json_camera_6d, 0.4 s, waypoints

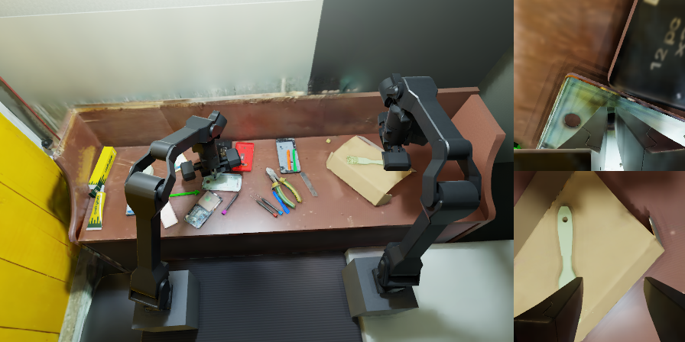R 378 -44 836, 19 55 81, -13 83 -54, 41. L -144 18 978, 2 55 84, 94 -28 16, 4. Camera 854, -2 -52 -85
{"right": {"position": [0.378, -0.044, 0.836], "rotation": [0.973, 0.007, -0.231, -0.133, 0.833, -0.536], "gripper": 0.041}, "left": {"position": [-0.144, 0.018, 0.978], "rotation": [-0.327, -0.788, 0.521, 0.945, -0.284, 0.164], "gripper": 0.004}}

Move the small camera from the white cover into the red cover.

{"right": {"position": [0.378, -0.044, 0.836], "rotation": [0.973, 0.007, -0.231, -0.133, 0.833, -0.537], "gripper": 0.040}, "left": {"position": [-0.143, 0.013, 0.972], "rotation": [-0.328, -0.789, 0.519, 0.945, -0.284, 0.164], "gripper": 0.000}}
